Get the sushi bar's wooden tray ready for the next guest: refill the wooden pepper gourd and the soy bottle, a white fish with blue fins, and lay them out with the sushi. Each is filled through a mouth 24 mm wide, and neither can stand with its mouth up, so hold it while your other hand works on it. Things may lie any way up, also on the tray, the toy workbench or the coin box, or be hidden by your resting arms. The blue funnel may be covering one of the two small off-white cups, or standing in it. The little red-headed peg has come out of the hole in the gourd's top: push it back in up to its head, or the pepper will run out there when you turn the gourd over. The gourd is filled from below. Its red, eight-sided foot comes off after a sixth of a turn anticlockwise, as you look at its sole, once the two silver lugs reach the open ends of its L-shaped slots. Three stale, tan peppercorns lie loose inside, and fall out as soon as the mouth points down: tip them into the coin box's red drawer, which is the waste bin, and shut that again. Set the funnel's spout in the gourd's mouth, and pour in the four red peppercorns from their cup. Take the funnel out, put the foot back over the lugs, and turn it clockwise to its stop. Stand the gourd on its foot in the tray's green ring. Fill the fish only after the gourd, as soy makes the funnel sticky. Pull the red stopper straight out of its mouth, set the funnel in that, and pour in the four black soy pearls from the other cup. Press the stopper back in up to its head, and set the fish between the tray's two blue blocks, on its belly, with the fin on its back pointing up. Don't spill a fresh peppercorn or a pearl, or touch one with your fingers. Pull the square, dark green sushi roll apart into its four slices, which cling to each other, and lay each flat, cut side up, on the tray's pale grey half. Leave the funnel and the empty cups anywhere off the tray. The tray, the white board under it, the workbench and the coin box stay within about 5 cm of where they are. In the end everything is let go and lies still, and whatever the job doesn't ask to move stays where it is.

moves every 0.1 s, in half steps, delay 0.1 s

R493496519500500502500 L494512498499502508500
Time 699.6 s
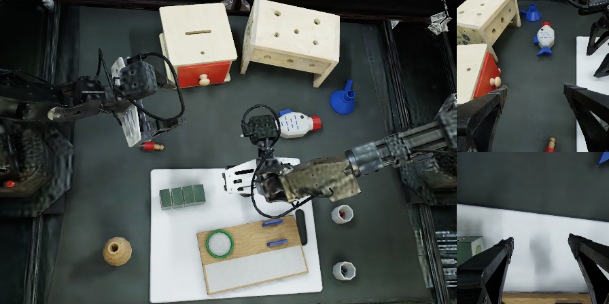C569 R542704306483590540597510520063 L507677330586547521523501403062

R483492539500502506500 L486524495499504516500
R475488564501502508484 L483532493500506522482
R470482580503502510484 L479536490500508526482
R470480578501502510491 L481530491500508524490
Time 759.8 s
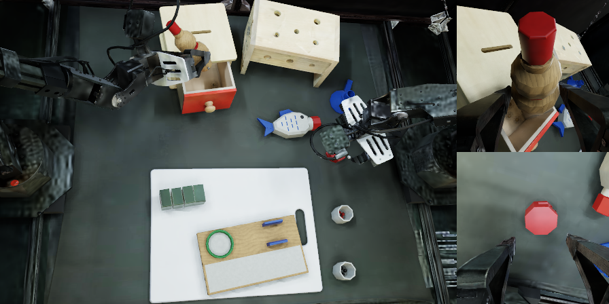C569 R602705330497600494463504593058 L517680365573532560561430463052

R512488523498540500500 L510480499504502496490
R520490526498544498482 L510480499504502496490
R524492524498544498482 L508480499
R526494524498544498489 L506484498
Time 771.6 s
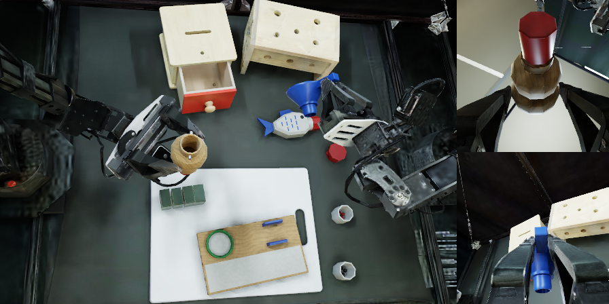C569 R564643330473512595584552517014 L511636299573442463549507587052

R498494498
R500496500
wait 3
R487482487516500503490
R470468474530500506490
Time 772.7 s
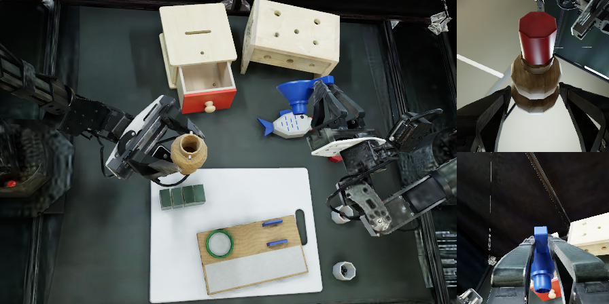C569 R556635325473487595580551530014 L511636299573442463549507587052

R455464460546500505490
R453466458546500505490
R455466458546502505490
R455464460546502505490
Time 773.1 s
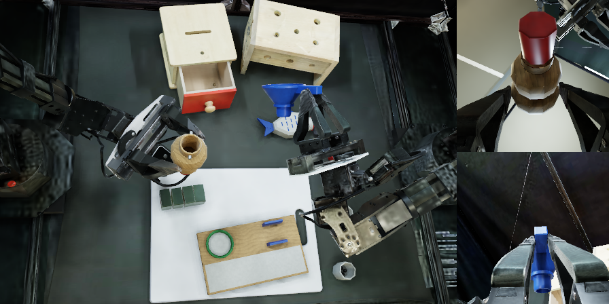C569 R548629318474460588578545544014 L511636299573442463549507587052

R453464462544504505490
R452466468544504505490
R452468466544504507490
R452468466546504507490
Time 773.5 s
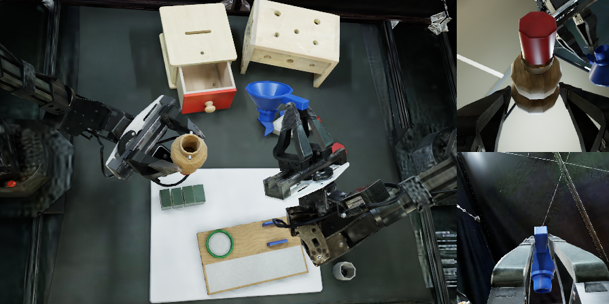C569 R540622310476437573577534555014 L511636299573442463549507587052

R451468462546502507490
R451466464544502507490
R447468464544504507490
R445468462544504507490
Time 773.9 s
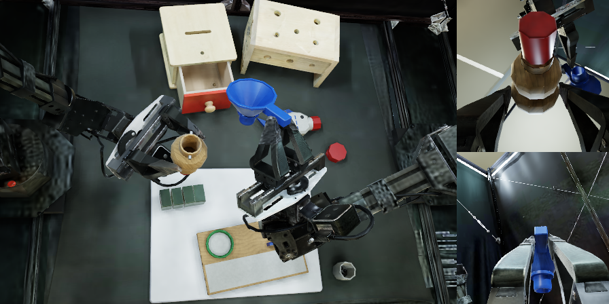C569 R531617302480417553575521562014 L511636299573442463549507587052

R443470462544504505490
R443470462542502505490
R461480479528502504490
R467484481524502504490
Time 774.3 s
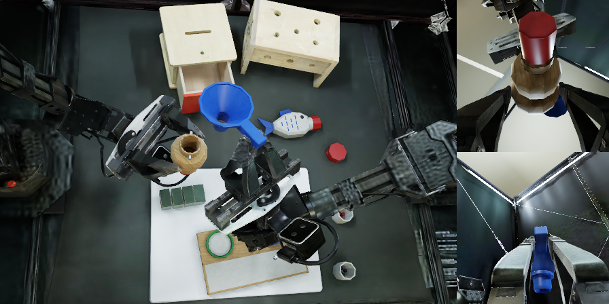C569 R522612294484406530575508566014 L511636299573442463549507587052

R465486483524504504490
R467490485520504504490
R480504500510504503490
R489514509
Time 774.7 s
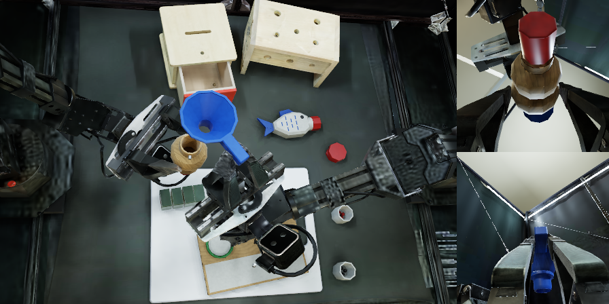C569 R517610289486402516575500566014 L511636299573442463549507587052

R495518512
R497514514500504500490
R497508516
R497508516
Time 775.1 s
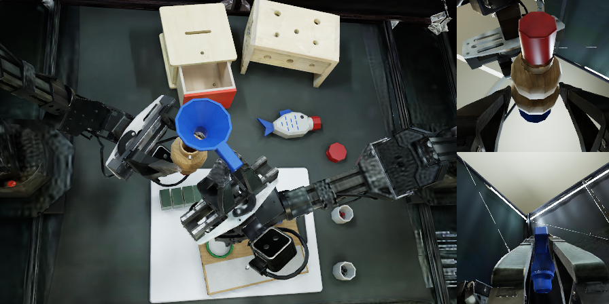C569 R516613288487402514575499566014 L511636299573442463549507587052

R497514518
R496514520
R497514518
R495512518
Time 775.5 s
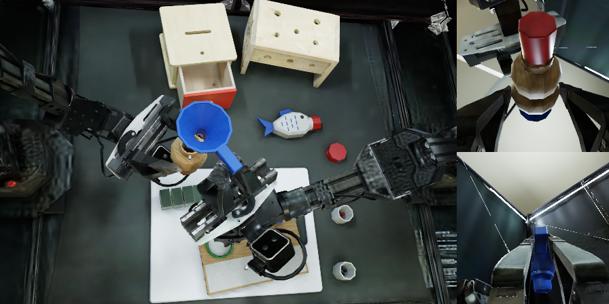C569 R516615288487402513575499566014 L511636299573442463549507587052

R494506520
R495504518
R493502517
R494502520
R495502518
R497502514
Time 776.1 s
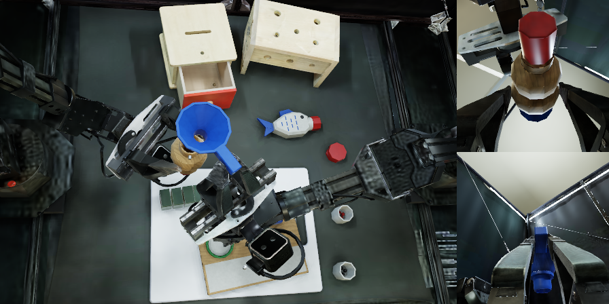C569 R516616289487402514576499566014 L511636299573442463549507587052

R497500510
R500496504
R500496500
R502496500
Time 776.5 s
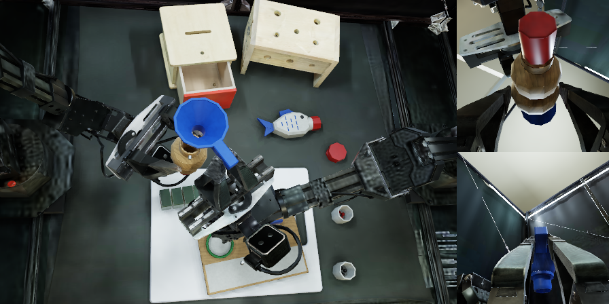C569 R515617290486402514576499565014 L511636299573442463549507587052

R502496500
hold
R502496500
R502496500
R502496500
R502496500
R502494500
R502496500
R502494500
R502496500
hold
R502496500
hold
R500498498
R498500498
R494504496498500498490
R492506495
R490512493
R489520491498500496490
R489528491
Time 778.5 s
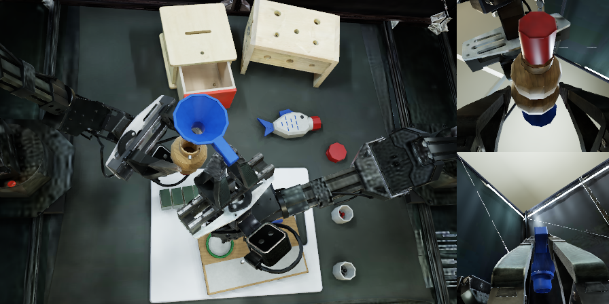C569 R515616291487402516576500565014 L511636299573442463549507587052

R491532489
R493530487
R493530487
R493528487
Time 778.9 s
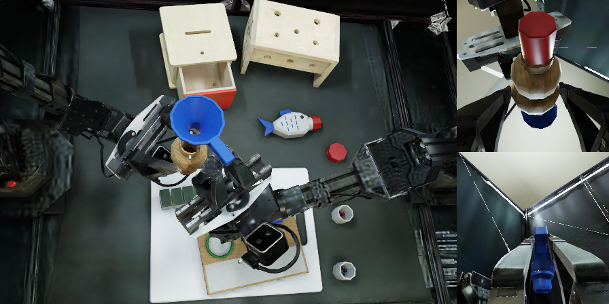C569 R514617291486402516576500565014 L511636299573442463549507587052

R493524487
R495522488
R495520488
R497522488
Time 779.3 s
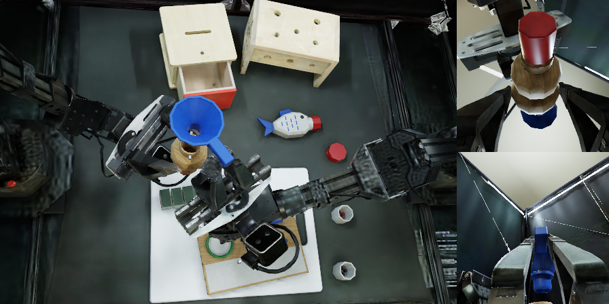C569 R514618291486402516576500565014 L511636299573442463549507587052

R497516490
R496514494
R496514496
R498514498
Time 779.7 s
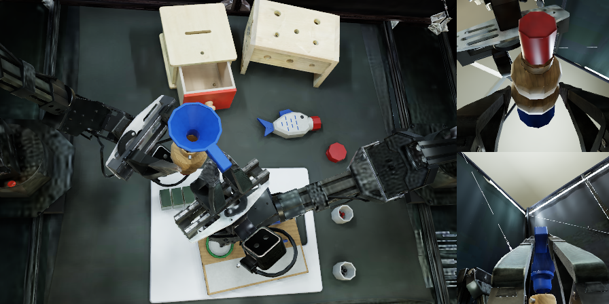C569 R514620290485402516576499565014 L511636299573442463549507587052

R500514498
R498520498
R496524498
R496524498
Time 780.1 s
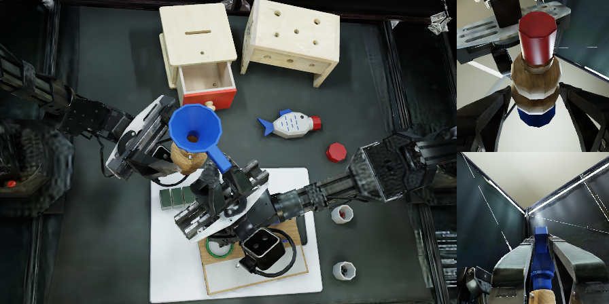C569 R514621290485402516576499565014 L511636299573442463549507587052

R496522498
R496522500
R498518500
R498512502
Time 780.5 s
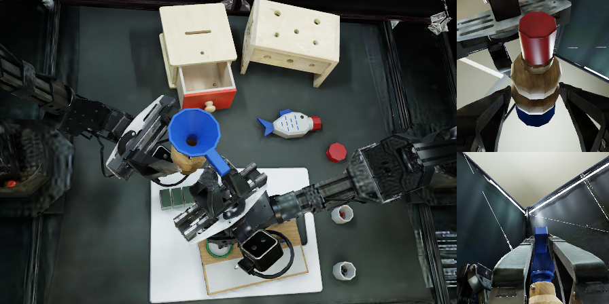C569 R514623290485402516576499565014 L511636299573442463549507587052

R496510498
R498510500
R498510500
R498508500
R496510500
R496506502
R498504500
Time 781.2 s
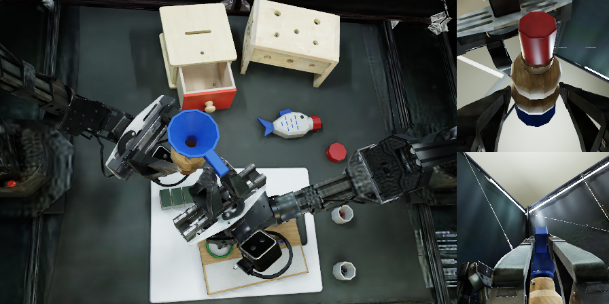C569 R514624290485403516576499565014 L511636299573442463549507587052

hold
hold
R500502500500500500528
R500502500500500500528
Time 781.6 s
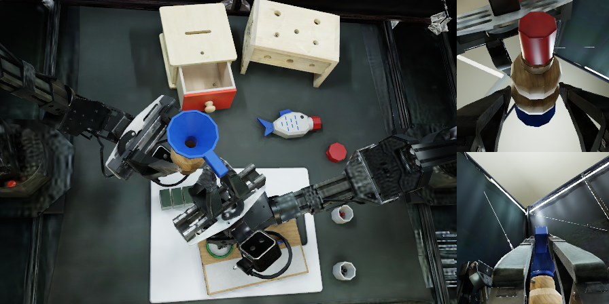C569 R514625289485403516576499565017 L511636299573442463549507587052

R500500500500500500521
hold
hold
hold
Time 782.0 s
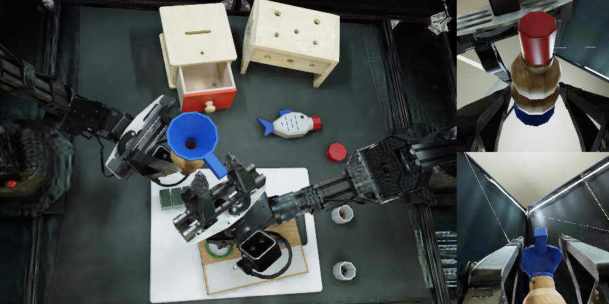C569 R514625289485403516576499565040 L511636299573442463550507587052

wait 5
R502516498
R505532492
R507546490
R507550486
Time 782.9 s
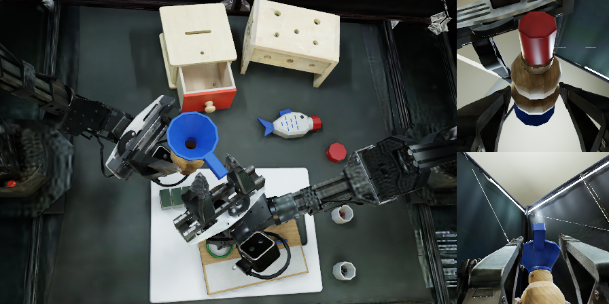C569 R514628289485402516576499564040 L511636299573442463550507587052

R505540482497496492500 L512506507500498500490
R506526480493494483500 L523512514500494500490
R516518477486492477500 L543520521500490500490
R530500474478492474500 L554524526500486498490
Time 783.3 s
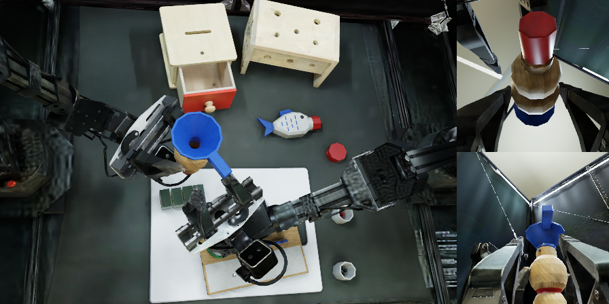C569 R514638287476404518575494565040 L513638300574442464548507587052

R540498471470492478517 L560526529498486498490
R543504467463492481517 L560528527498486498490
R544512469459492483510 L560528527500486498490
R544514471457494485500 L560528527500486498490
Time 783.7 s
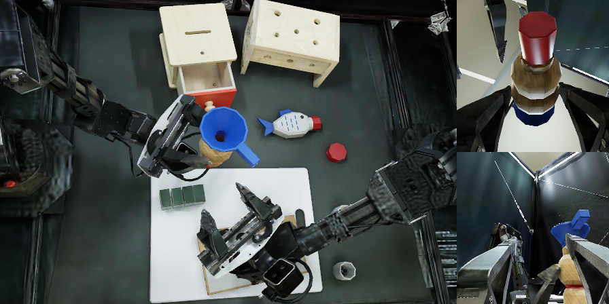C569 R520643282461414533571494570056 L523643306577442471540508591052

R548514472457496487500 L560526527500486498490
R548516474457498487500 L560526529500486498490
R552518476457498487500 L562526527500486498490
R554520476457498485500 L562528527500486498490
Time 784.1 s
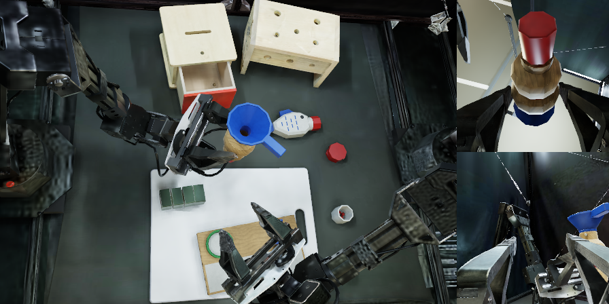C569 R527650276451430552570504571057 L533649311579442478532508594052

R558524478457500483500 L562526527500486498490
R560526478457502483500 L560526527500486498490
R564530481459502483500 L560524525500486498490
R568532481459502481500 L562526525500486498490
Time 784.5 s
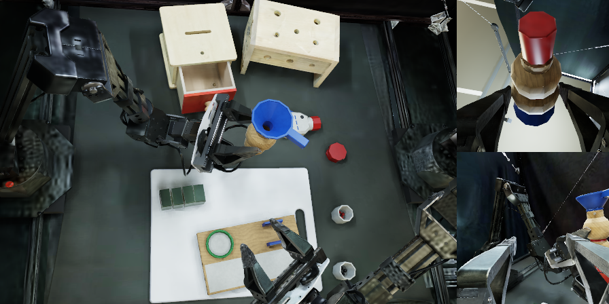C569 R536657271445451567572513569057 L543655317580442485523508597052

R569532485461502479500 L551518520502488498490
R569534487466502477500 L539512515502492498490
R551522492477502484500 L523504508
R552524496479502484500 L512498503
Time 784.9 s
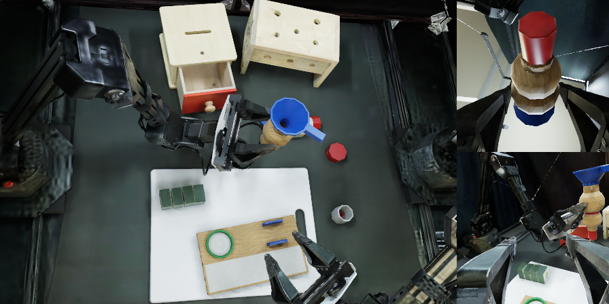C569 R548666267441475576575517564057 L551659321581443490517508598052

R558530500477502482500 L506494500
R554524498479502482500 L502492498
R558528498479502482500 L502492498
R564534503479504480500 L502492498
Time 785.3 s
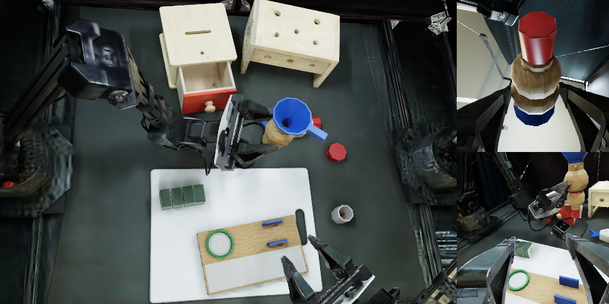C569 R558672267440491580578516560057 L552660321581443491517508598052

R562536507479504480500 L502492498
R564536509479504480500 L500496498
R565538511479504480500 L500496498
R565540513481506481500 L500496500
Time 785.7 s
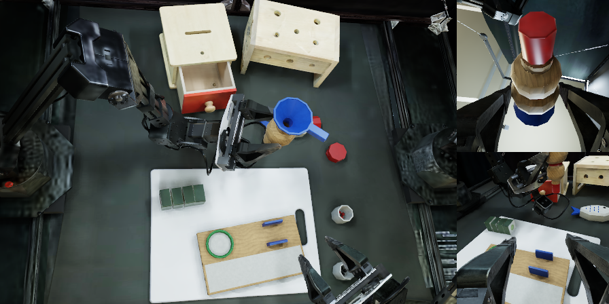C569 R569680268443509582582512556057 L552659321581442491517507598052

R563540517479508482500 L500496500
R565542519477510482500 L500496500
R557538518479508484500
R557540520477512484500
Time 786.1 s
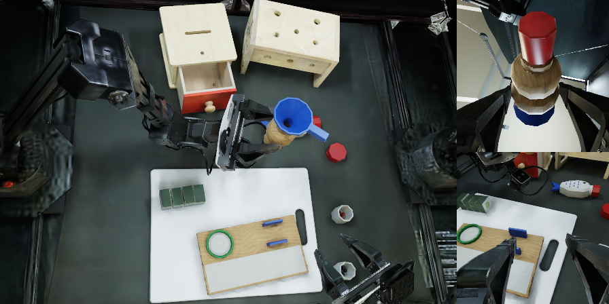C569 R580689270450526583586509549057 L553659321581442491517507598052

R558544524473518484500
R543532519481514489500 L498496500
R539530521481518491500
R538534525477522490500 L500496500
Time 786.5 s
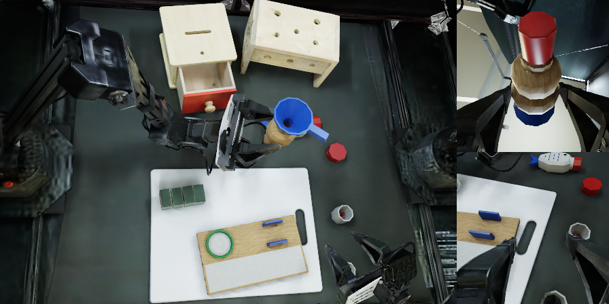C569 R589696273460542582591507541057 L553659321581442491517507598052

R526522522483518493500
R522522524482520495500
R524522522482522495500
R520520522482520495500
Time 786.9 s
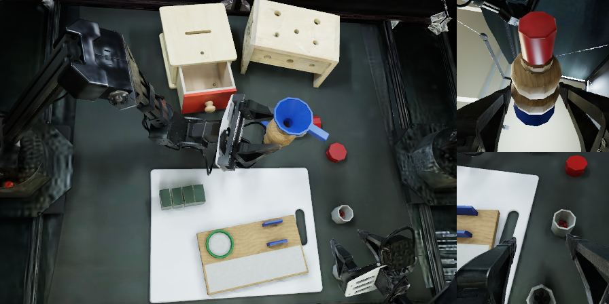C569 R594701275472554580595507529057 L553659321581442491517507598052

R517518519484520495500
R513516519488520497500
R513512515490518497500
R511510517490516497500
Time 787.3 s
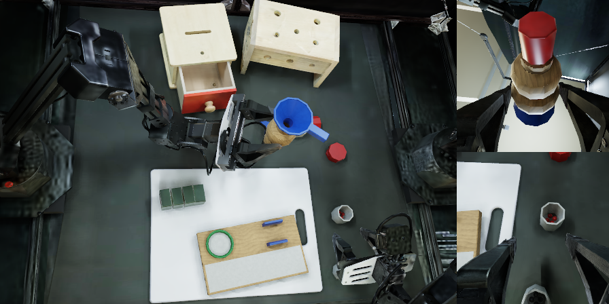C569 R597704276483562577598506517057 L553659321581442490517507598052

R509508515492514499500
R509508515492514499500
R509508515492516499500
R509508513494514498500
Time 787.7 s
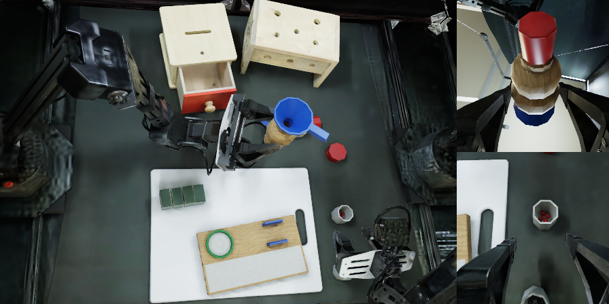C569 R599706277490567574599505509057 L553659321581442490517507598052

R503504510498508500500
R501500508
R501498508
R499496508
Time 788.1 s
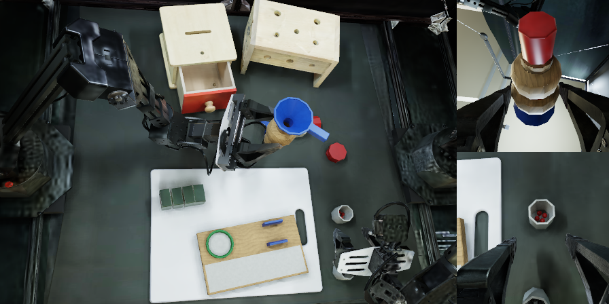C569 R599707278493569572600505505057 L553659321581442490517507598052

R502498506
R499498508
R500498506
R498498506
hold
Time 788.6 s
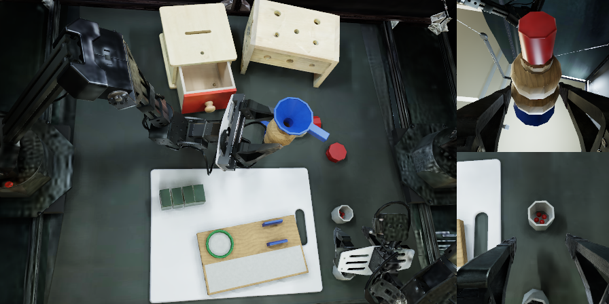C569 R599707278493568573600505504057 L553659321581442490517507598052

hold
hold
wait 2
R501508508500502498500
R502518520
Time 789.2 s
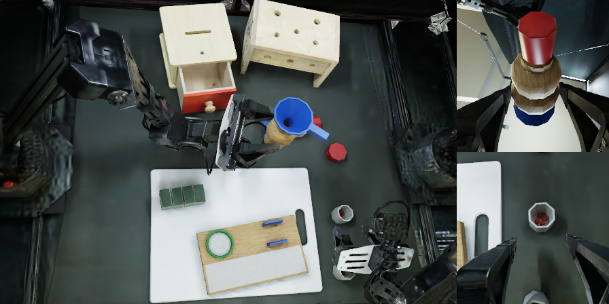C569 R599707279493568573600505504057 L553659321581442490517507598052

R501532534500502496500
R503542542
R501538538
R502534530
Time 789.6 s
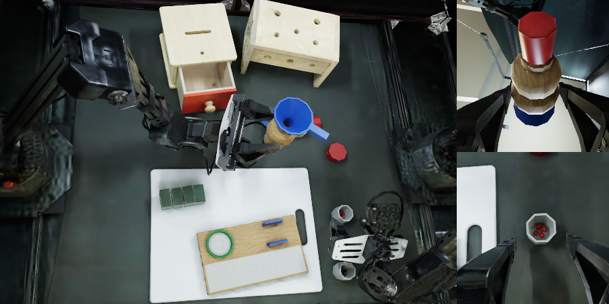C569 R599711285495568573600504503057 L553659321581442490517507598052

R500526520
R503522514
R503516508
R504512504
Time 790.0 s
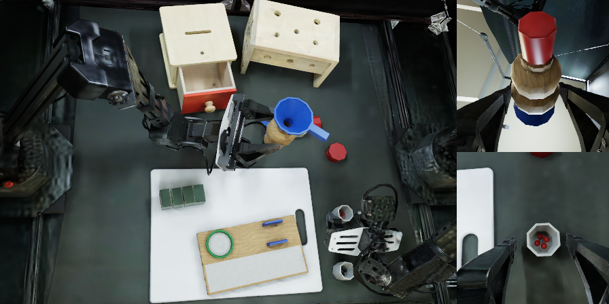C569 R599714288495569572600505503057 L553659321581442490517507598052

R504512504
R502512502
R504510502
R502510502
R502506502504500498467
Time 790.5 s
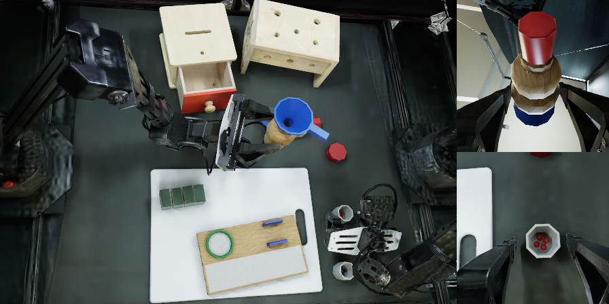C569 R599714288495568573600504503057 L553659321581442490517507598052

R502506500502500498467
R500502500502500500479
R500500498500500500490
R500500498500500500490
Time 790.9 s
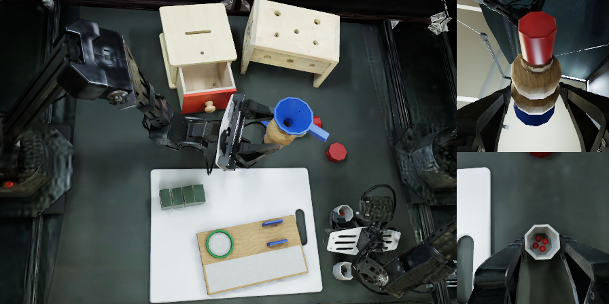C569 R600715289496567574600503503035 L553659321581442490517507598052

R500500498500502500490
R500472498
R500444500
R490428497496498502490
R478424496492498503490
R464406497488496505490
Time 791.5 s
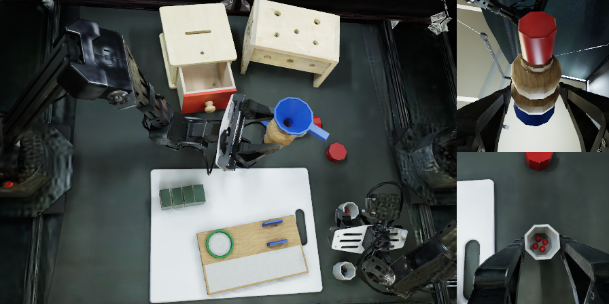C569 R600708289496567574600502503035 L553659321581442490517507598052

R456386503486498505490
R450372504483498507490
R449368506483498509490
R447368506481498511490
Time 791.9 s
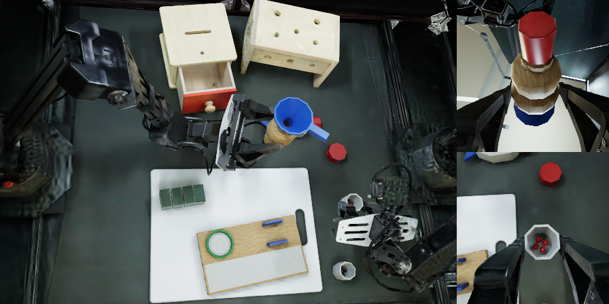C569 R593690289495572569600503504035 L553659321581442490517507598052

R447368506481498511490
R445368508479498510490
R445368508477498510490
R441368510473498512490
